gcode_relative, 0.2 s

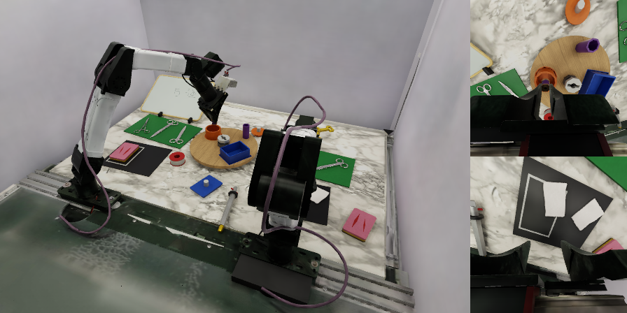R 185 -282 61, 39 16 -91, 40 -92 1, 72. L 446 78 107, 45 -22 -87, -44 -90 1, 19. Camera -473 -370 673, 75 29 -59, 37 -93 0

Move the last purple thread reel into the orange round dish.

T1 G91 G1 X0.0 Y0.0 Z0.0 A0.0 B0.0 C0.0 S72.9
T2 G91 G1 X-0.6 Y0.0 Z-1.6 A0.0 B0.0 C0.0 S0.0
